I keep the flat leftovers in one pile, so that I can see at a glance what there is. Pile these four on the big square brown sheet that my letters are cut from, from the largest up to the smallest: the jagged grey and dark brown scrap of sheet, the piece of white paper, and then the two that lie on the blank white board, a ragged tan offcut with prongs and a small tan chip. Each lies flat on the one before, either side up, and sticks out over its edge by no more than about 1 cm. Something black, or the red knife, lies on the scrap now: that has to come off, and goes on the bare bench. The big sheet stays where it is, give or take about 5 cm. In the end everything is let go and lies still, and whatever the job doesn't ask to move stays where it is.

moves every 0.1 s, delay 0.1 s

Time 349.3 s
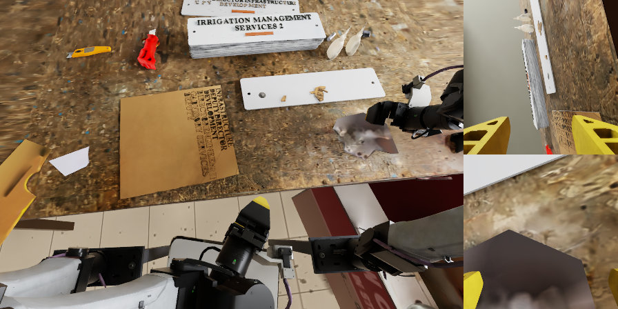C569 R617635333495587549598513486094 L518614268544525586487597478046

R491520493495500501500
R482519492495497501500
R474518492495495500500
R468516491496493500500
R467512492497492500500
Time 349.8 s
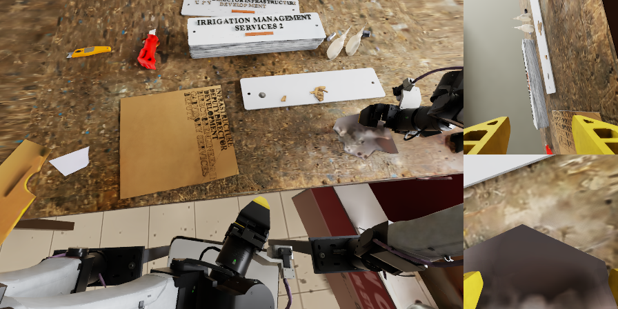C569 R611638333492588547599514491094 L518614268544525586487597478046

R468507492498491499500
R468506492498491499500
R467507490498491499500
R467507489498490499500
R468507488498490499500
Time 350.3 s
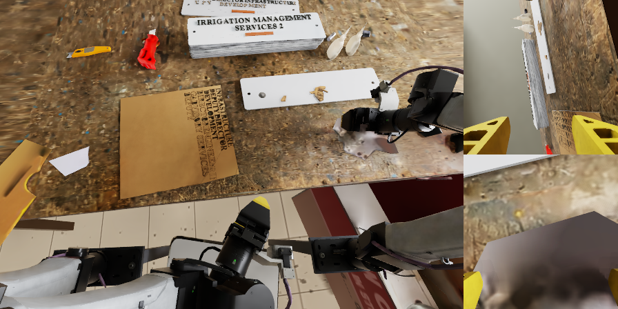C569 R598638331486588545599514503094 L518614268544525586487597478046

R469507487499490499500
R469507486499490499500
R468507485499490499500
R469507485499489499500
R469507485498489499500
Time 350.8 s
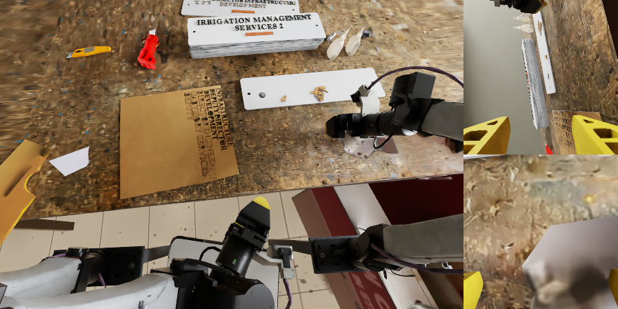C569 R585638328481588543598513517094 L518614268544525586487597478046

R470507483498490499500
R470507482498490499500
R473508481498491499500
R478508483498492499500
R485508486498495499500
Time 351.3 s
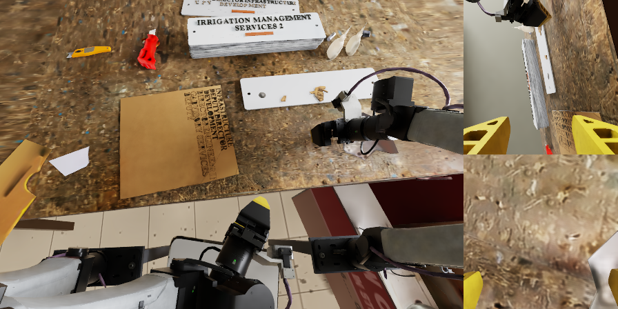C569 R573638323475588540594513530094 L518614268544525586487597478046

R490508489498496499500
R495508491
R498508492
R499508493
R499507493
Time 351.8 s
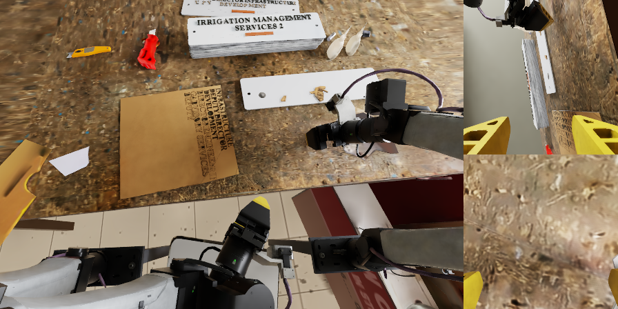C569 R570638321474588539593513534094 L518614268544526586487597478046

R499507493
R499507493
R500506494
R501504497
R501504497
R501504498
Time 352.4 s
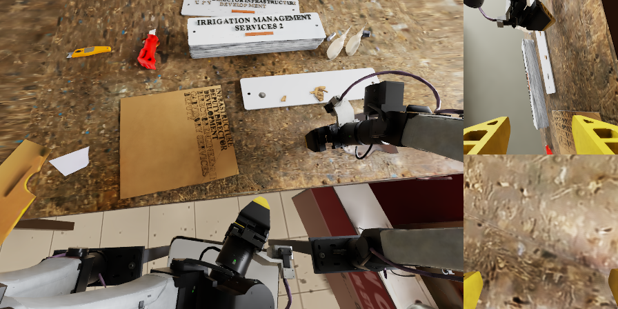C569 R570639320473588538593513535094 L518614268544526586486597478046

R501503498
R501503498
R501503498
R501503498
R501503498
R501503498
R501503498
R501503498
R501502498
R501502498
R501502498
R500502498
R500502498
R500502498
R500502498
R500497498
R500491498
R505483499499502500500
R510473502500503500500
R523474507501507500500
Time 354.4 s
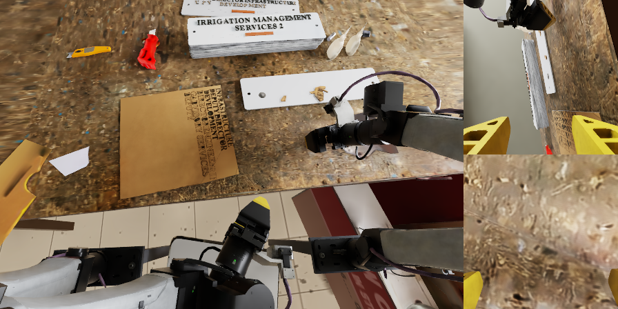C569 R570639319474590536593513534094 L518614268544526586486597478046

R536474515503512501500
R532478517505510500500
R533482518505510500500
R534486519505510501500
R540487521505511501500
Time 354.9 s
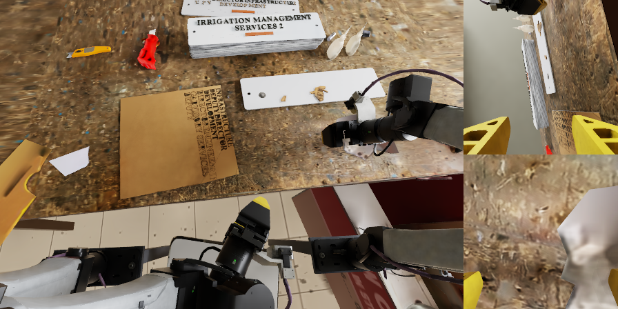C569 R582636320480591536597514519094 L518614268544526586486597478046

R545486522506512501500
R543485523507512500500
R542485523507511500500
R542485523507512501500
R543485524507512501500
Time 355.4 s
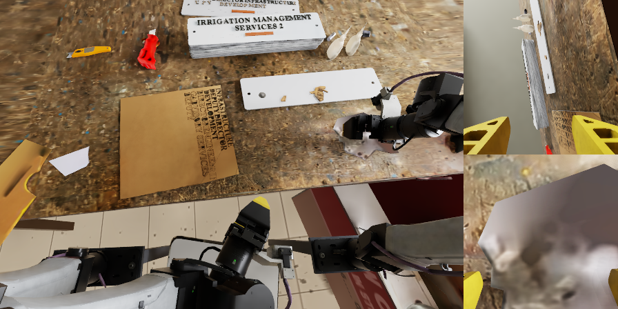C569 R600637323487592538599514500094 L518614268544526586486597478046

R538484522507511501500
R532488520507510501500
R526490518507508501500
R522492518507507501500
R517493519508505500500
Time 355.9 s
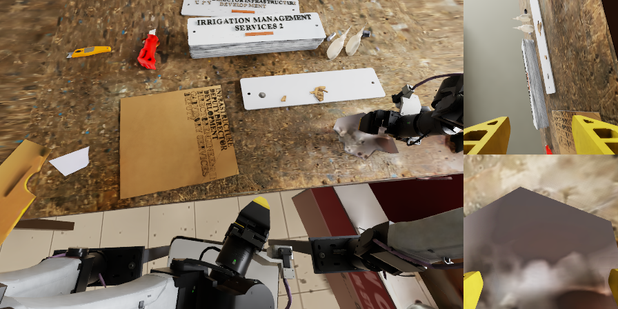C569 R612638326491592539598515486094 L518614268544526586486597478046

R513494519509503499500
R509496517508502499500
R507498514507501499500
R505499512506501500500
R504502510505501500500
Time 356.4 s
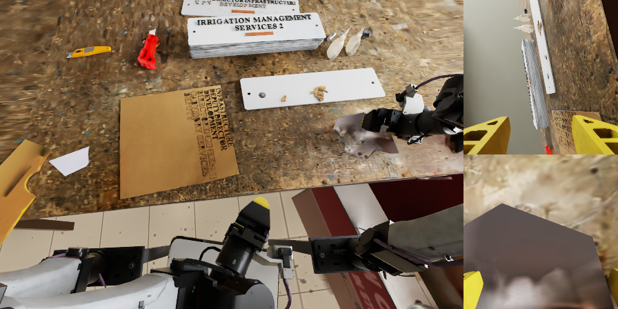C569 R615639329493590542598515484094 L518614268544526586486597478046

R503503508504501501500
R502505506504501501500
R500505504503501502500
R499505502502501502500
R498505500500501503500
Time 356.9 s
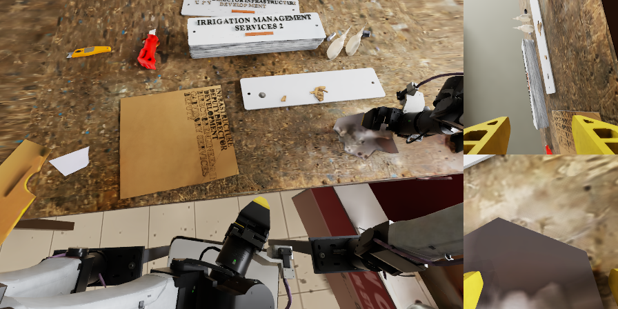C569 R617640331495589546598513484094 L518614268544526586486597478046

R498505499500501503500
R498505499500501504500
R497505499500501504500
R497504499500501504500
R497505499500501504500
R496505499500500504500
R494505499500500504500
R489505499500498503500
R483505499500496504500
R476505498499494504500
R468505498499493504500
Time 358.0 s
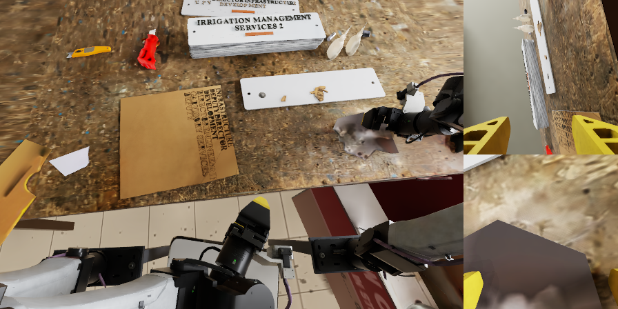C569 R617640332496588547598512485094 L518614268544526586486597478046

R460504497499490504500
R455503495498489505500
R454503493498489507500
R453503492498490507500
R453502490498490508500
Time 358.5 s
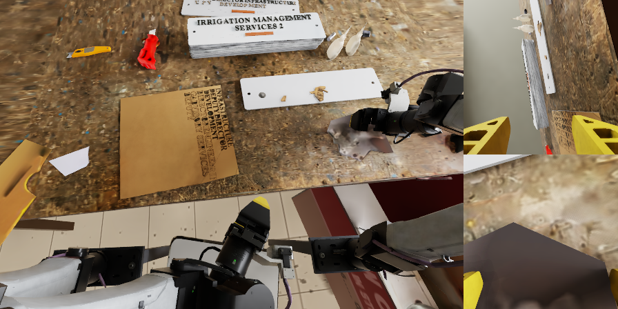C569 R607640332495588547600508496094 L518614268544526586486597478046

R452502489497490508500
R453502487497490509500
R453502486497490509500
R453502485497490509500
R453502484496489508500
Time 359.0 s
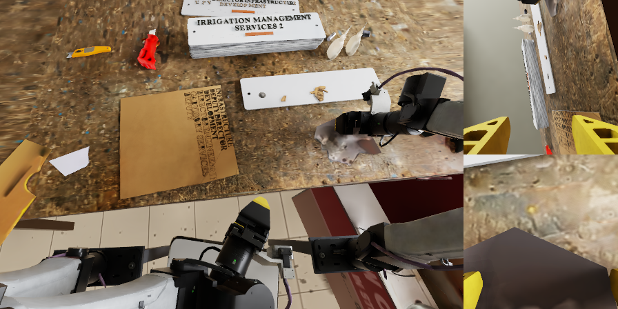C569 R595640331490588546599508507094 L518614268544526586486597478046

R453502483496489508500
R454502482496490508500
R457502481496491508500
R460502480496491508500
R464502481495492508500
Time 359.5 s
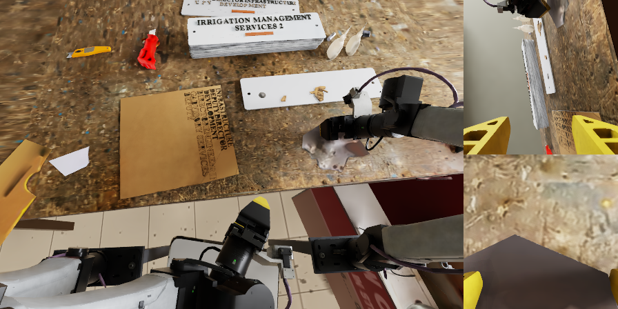C569 R583640328484588545598507519094 L518614268544526586486597478046

R466502481495493508500
R469502482495494508500
R472502482495494508500
R477502484495495508500
R480502485495496508500
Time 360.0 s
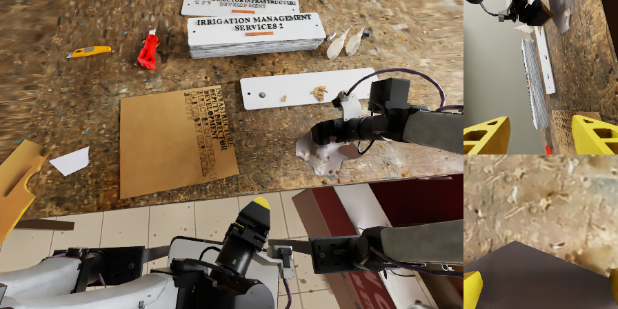C569 R576640326481588544596508526094 L518614268544526586486597478046

R482502485495497508500
R483502486495497507500
R483502486495497507500
R484502486495497507500
R485502486495498507500
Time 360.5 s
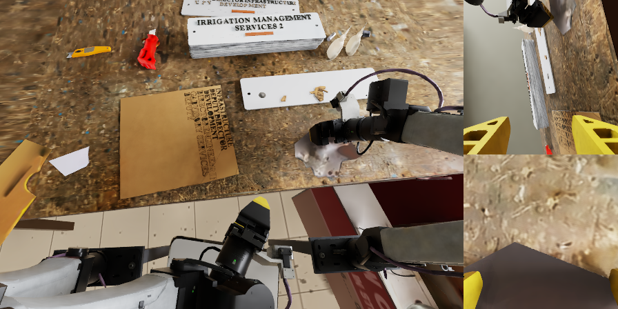C569 R575640325480588543596508527094 L518614268544526586486597478046

R487502488495498507500
R490502489495499506500
R491503490495499505500
R493503491496499504500
R494503492496499503500
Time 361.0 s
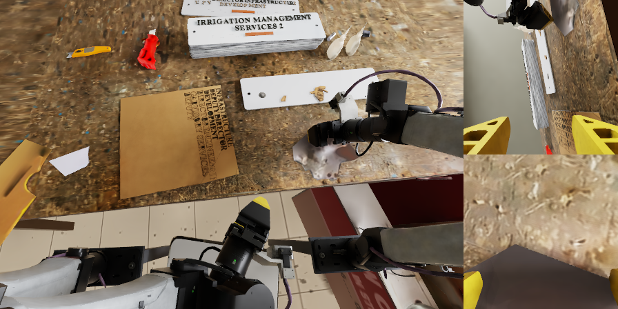C569 R573640324477587542595512528094 L518614268544526586486597478046

R494503492496499503500
R495503492496499503500
R495504492496500503500
R498502495496499503500
R501501498496500502500
R506496499496499502500
R512491501497499502500
R517491493498493501500
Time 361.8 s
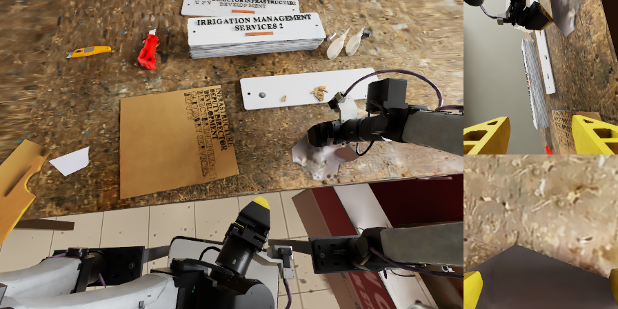C569 R572639323474588539594515529094 L518614268544526586486597478046

R522492488500487499500
R524492483503482498500
R525493479504479497500
R521497483504482496500
R516500489505484495500
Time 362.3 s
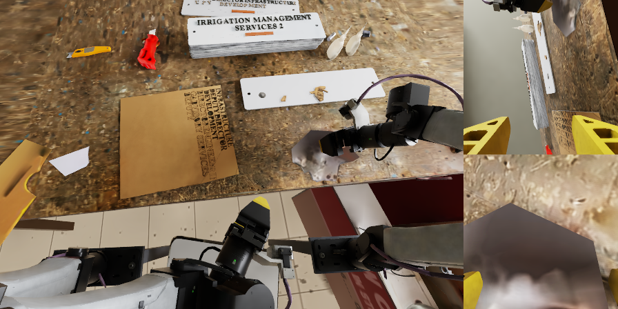C569 R578638316464588531589522541094 L518614268544526586486597478046

R512503496505489495500
R510505500504493495500
R510506501503497495500
R509508502502498495500
R509508503501499496500 L502505500500501501500
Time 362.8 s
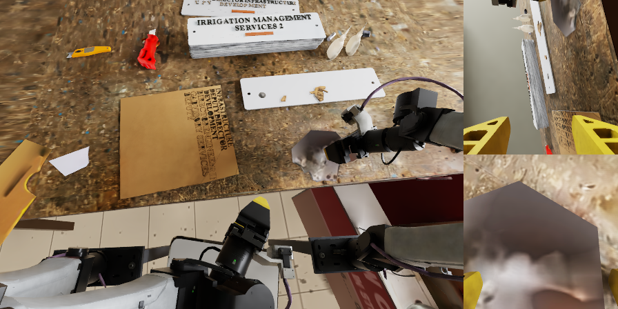C569 R580639313460587530583520551094 L518614268544526586486597478046

R509508503501500496500 L504511500500502500500
R507507502501500496500 L509527498500505500500
R505508500501500496500 L514539497500508500500
R498508496501500495500 L520546497500510499500
R492508491501501495500 L524544497500512496500
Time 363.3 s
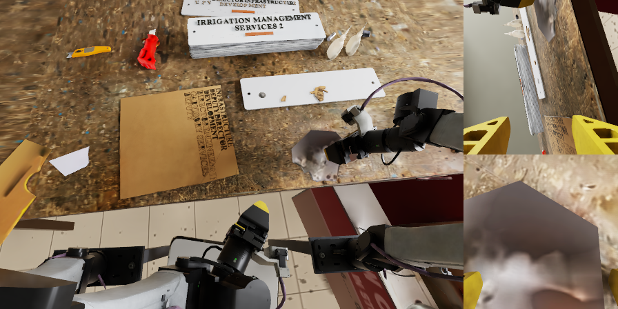C569 R580639313460586531583519552094 L520625267547528584481596478046

R484507486499501496500 L525533497500511493500
R480507483498502497500 L523524499500509492500
R480506482497503497500 L520509500500507491500
R480506482497504497500 L519500500500505491500
R481506481496504497500 L516492501500503491500
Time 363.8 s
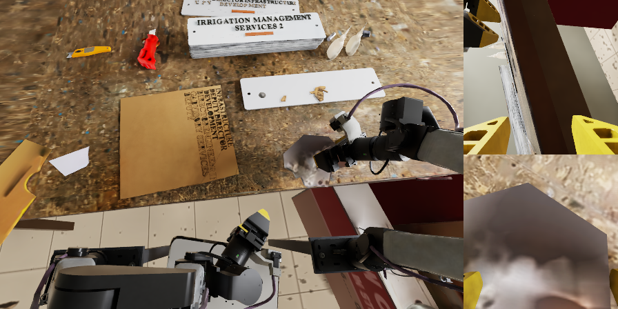C569 R571639308461586533582516555094 L524643265555531577476595480046

R481506481496505497500 L513490502500502493500
R482506482496505497500 L509491503500501495500
R481506482496505497500 L507493504501500496500
R481506482497506498500 L506494504501500497500
R481506481497506498500 L506494504501500497500
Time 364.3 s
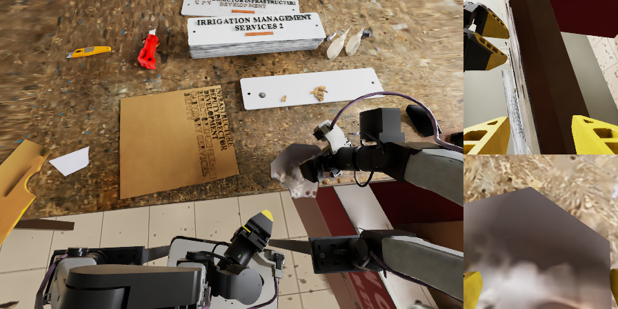C569 R560639301461587532581515557094 L526643265558529576480596480046

R482506482497506498500 L505496503
R483505483496506498500 L503498502
R487505486496507498500
R490505487496507498500
R495505491497507498500
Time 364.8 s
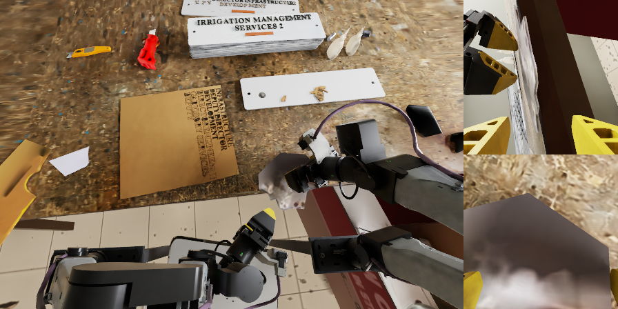C569 R550639295462587532581515557094 L528641266559526576482596480046

R498505493497506499500
R501505495497505499500
R503505496497504499500
R503505495497503499500
R503505495497502499500
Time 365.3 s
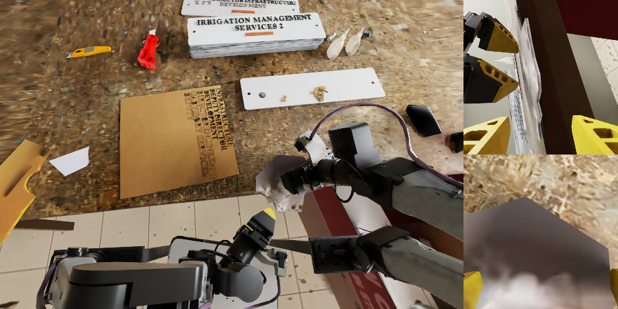C569 R549639294464587533583514554094 L528641266559527576482596481046

R503505495498502499500
R503505495498502499500
R503505495497502499500
R503505495497502499500
R503505495497502499500
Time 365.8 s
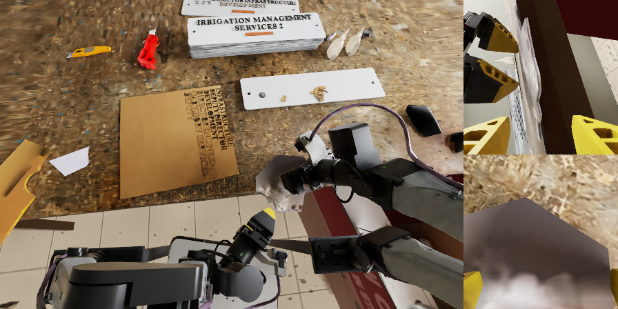C569 R549639294464587533583514554094 L528641266559527576482596480046

R507501499497502499500 L502500503
R511498502497502499500 L505500506
R515486506497502499500 L511499515
R518475510498501498500 L516500521
R515461515 L518501522500501501493
R509449523506499498500 L517503519500502502493
R503453526510498499500 L511504509500502503500
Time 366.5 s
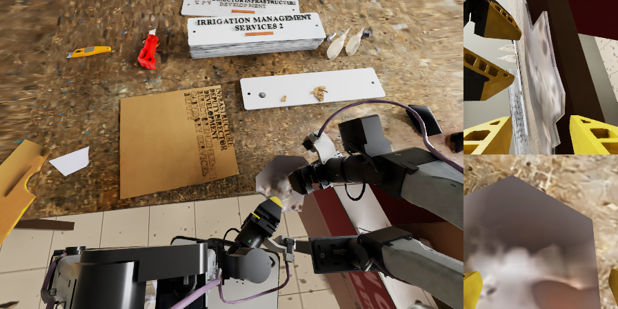C569 R553636292465591523585520549094 L533640274558525578486597480041

R508463536508502498500 L507505504500503504500
R513474545504506496500 L504505501500502504500
R515476553503507495500 L503506502500502504500
R516478560505508494496 L502505501500501503500
R519480561506509493500 L500505500500501503500
